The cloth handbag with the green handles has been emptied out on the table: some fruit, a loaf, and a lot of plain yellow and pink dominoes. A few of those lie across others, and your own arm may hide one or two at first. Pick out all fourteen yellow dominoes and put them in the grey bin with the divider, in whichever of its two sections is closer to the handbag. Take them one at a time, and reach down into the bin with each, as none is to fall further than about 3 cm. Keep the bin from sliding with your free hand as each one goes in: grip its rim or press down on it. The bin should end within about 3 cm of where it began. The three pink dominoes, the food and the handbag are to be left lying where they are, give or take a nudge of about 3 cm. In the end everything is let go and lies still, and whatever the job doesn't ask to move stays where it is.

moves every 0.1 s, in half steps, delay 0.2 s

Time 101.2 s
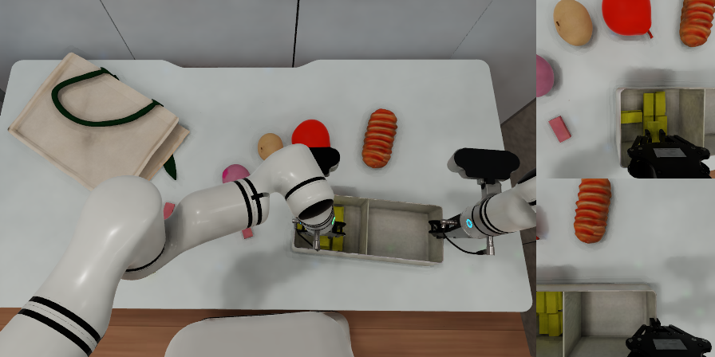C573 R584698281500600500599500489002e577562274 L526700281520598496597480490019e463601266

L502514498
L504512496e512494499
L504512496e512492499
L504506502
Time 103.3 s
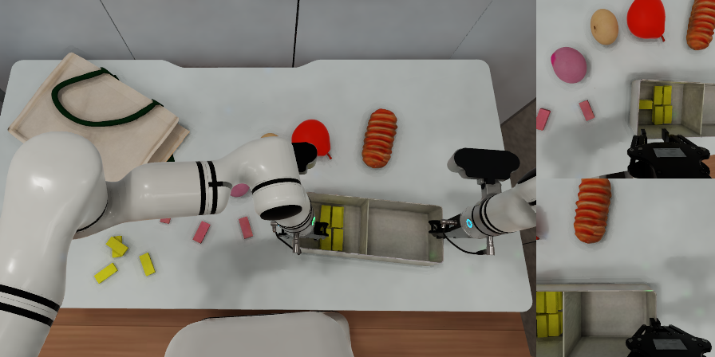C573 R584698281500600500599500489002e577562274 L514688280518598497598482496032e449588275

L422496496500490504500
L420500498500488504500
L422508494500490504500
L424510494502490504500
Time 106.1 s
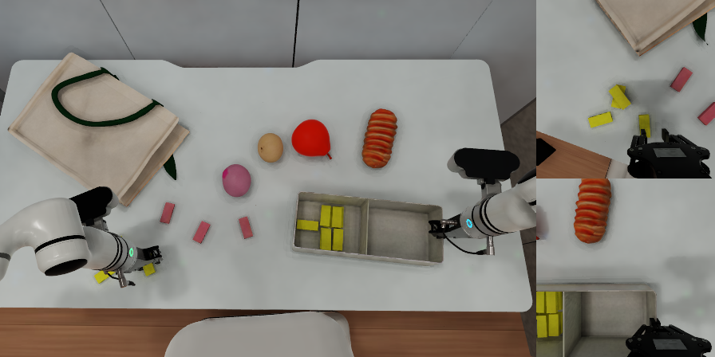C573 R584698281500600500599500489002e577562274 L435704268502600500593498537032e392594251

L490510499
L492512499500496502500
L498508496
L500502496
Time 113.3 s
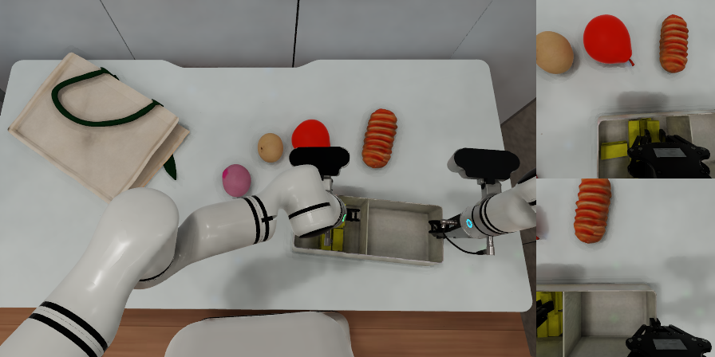C573 R584698281500600500599500489002e577562274 L536703292529594515595473487029e465603264

L490480497
L484466495500498500500
L456452495500492502500e452454542
L432442493498486502500e434444547
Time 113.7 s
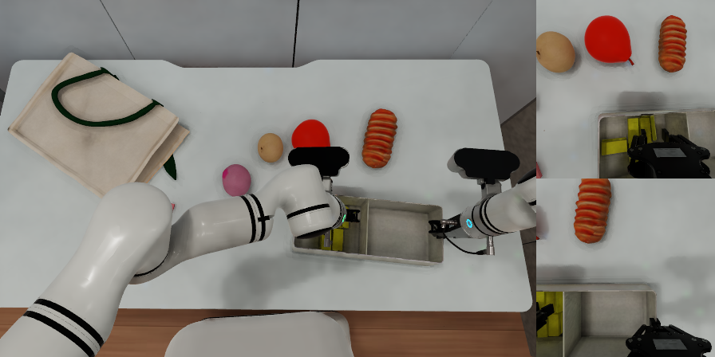C573 R584698281500600500599500489002e577562274 L535700291529594515595472488032e462601266

L426446498498486504500
L426460502498484504500
L454480500500490502500
L452486500500490502500
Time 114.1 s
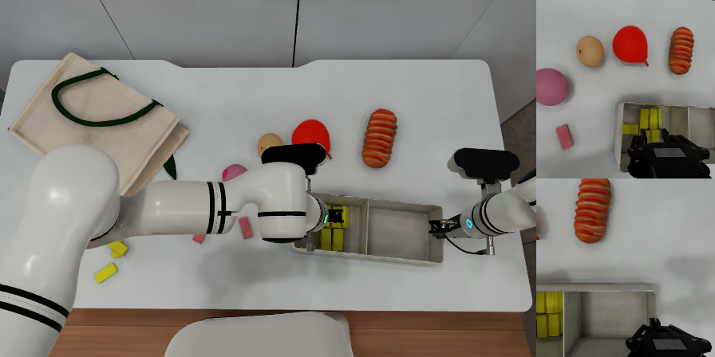C573 R584698281500600500599500489002e577562274 L524690289526595515596474498032e452593273

L441484491496486502500
L422488494496484504500
L422490496496484504500
L422496494496484504500e436508495
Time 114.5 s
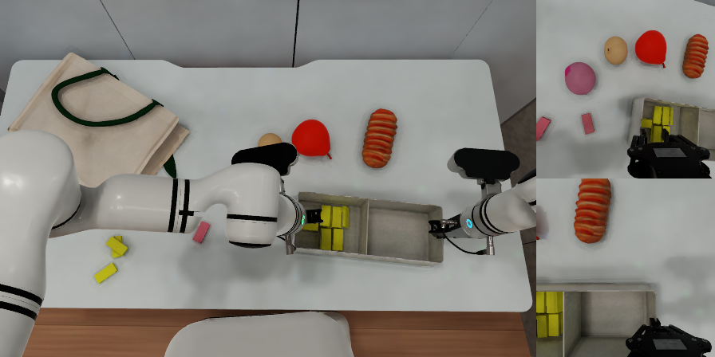C573 R584698281500600500599500489002e577562274 L513687287524596516597475507032e443590275

L422500496496482504500e435514491
L422506492496482504500
L424506492496482504500
L424510492496482504500
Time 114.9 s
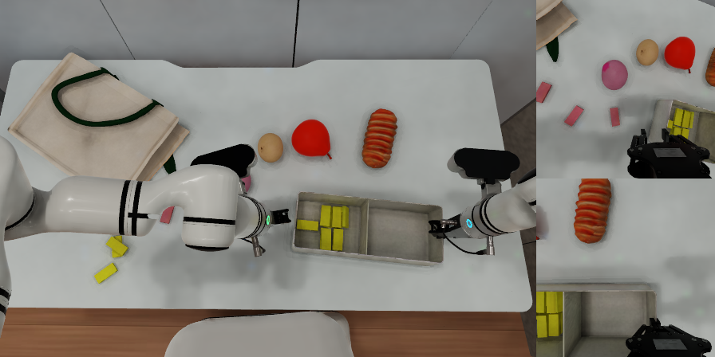C573 R584698281500600500599500489002e577562274 L498686286520597515596478519032e430591274

L422512494496484502500
L422514494494484502500e436514473
L422516494494482504500e438516469
L425518490496482504500
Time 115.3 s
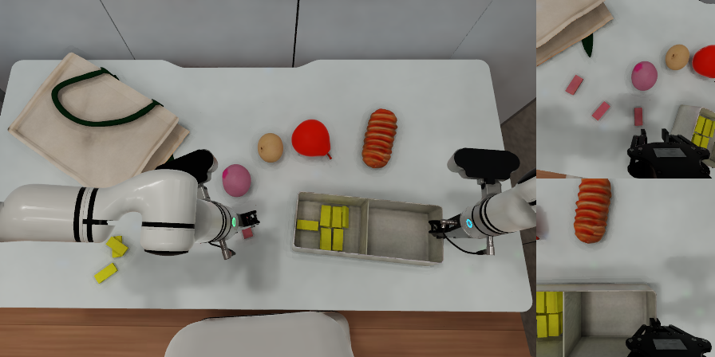C573 R584698281500600500599500489002e577562274 L484688284516598514593480530032e419591271

L427516490496482504500
L424516492494482502500
L425514490494482502500
L423516488494482504500
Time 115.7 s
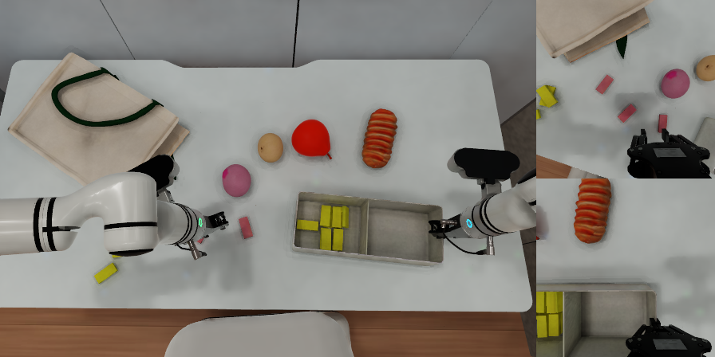C573 R584698281500600500599500489002e577562274 L469691283513598513589483542032e409593266

L425516488496482504500e453508458
L425516488496482504500e453510454
L425516486494482504500
L425516488494482502500
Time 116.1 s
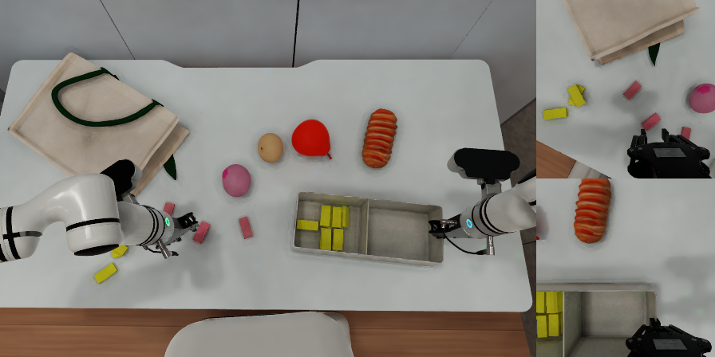C573 R584698281500600500599500489002e577562274 L454694282509599511584486553032e399592259

L426514492496482502500
L425516490496482504500
L426516492496482504500
L429516490494482502500e473502460
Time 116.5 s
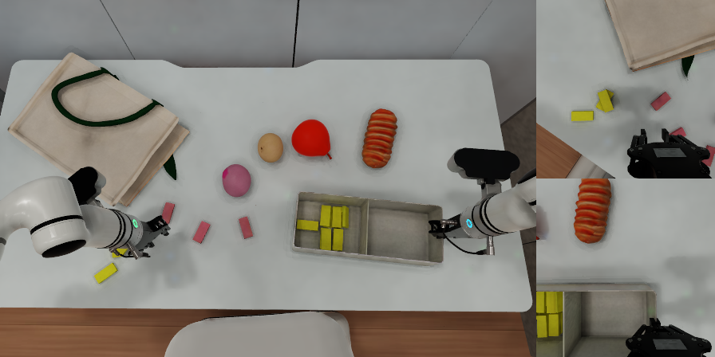C573 R584698281500600500599500489002e577562274 L440697280506599508577490563032e392591252

L437514491494482502500e477506462
L459512487496486502500
L467510489496488502500
L466508495498488502500
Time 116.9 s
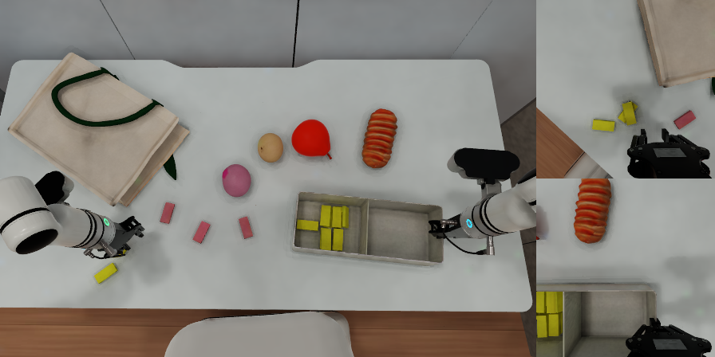C573 R584698281500600500599500489002e577562274 L427700279504600506570493571032e387591246

L472506496498490502500
L480506496496490502500
L480506498496488502500
L482506497498490502500
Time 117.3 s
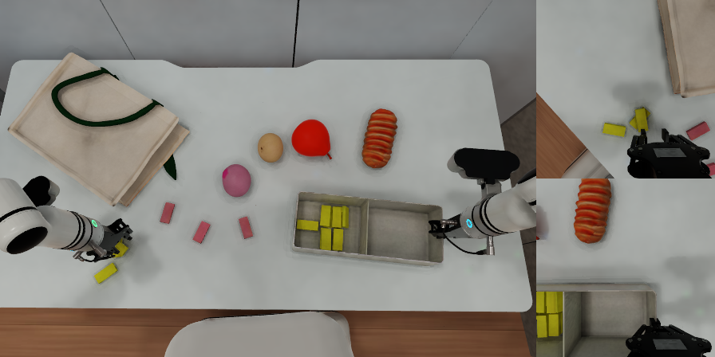C573 R584698281500600500599500489002e577562274 L421701278502600504564496577032e386591244

L488506495498490500500
L488508495496488500500
L490506497496488502500
L496510498498492502500
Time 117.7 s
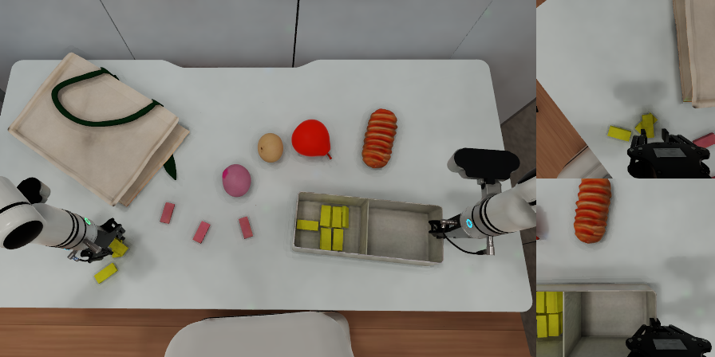C573 R584698281500600500599500489002e577562274 L417703278501600502558498581032e386591243

L500512498498494500500
L500508498
L502504496
L504502496
